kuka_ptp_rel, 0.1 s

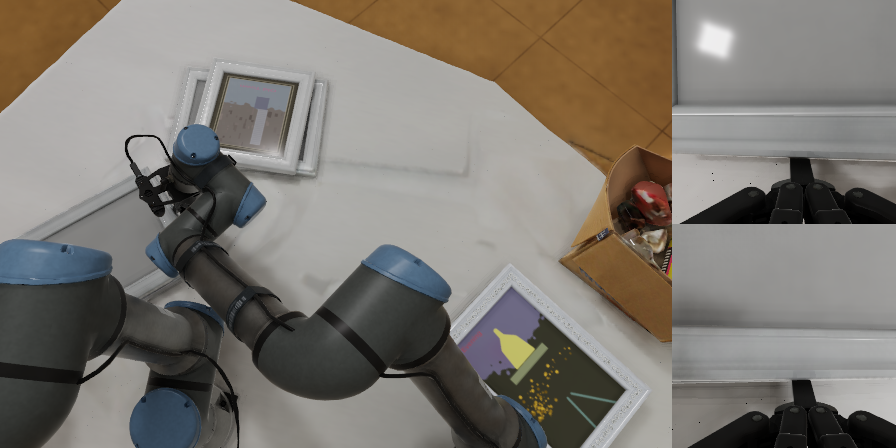R joints -27 -135 -75 -46 107 -76, 412 438 49, -15 34 -93, 65 74 17, 0. L joints 10 -96 -128 -48 76 142, 125 693 50, 25 0 -97, -66 -73 -17, 1. Camera 125 -14 1148, 30 9 -95, 28 -96 0

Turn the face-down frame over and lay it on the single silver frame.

R: PTP_REL {A1 -0.02, A2 -0.11, A3 -0.04, A4 0.17, A5 0.00, A6 -0.02}
L: PTP_REL {A1 0.02, A2 -0.17, A3 -0.11, A4 0.29, A5 0.00, A6 0.01}
L: GRIP(0.5)
